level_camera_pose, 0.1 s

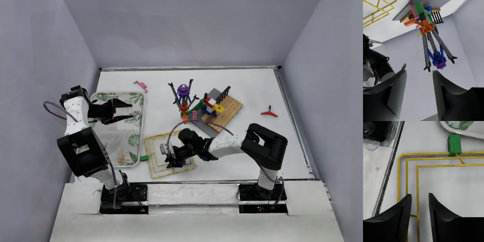R -64 908 296, -85 49 -22, -26 0 97, 26. L -228 737 473, 70 63 33, -10 -37 92, 41. Camera 959, 0 87 50, 100 0 0
R484727324415549478474500597026 L443684368570563533490463592041

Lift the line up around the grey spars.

R481727323414547478475500597026 L443684368570563533490463592040
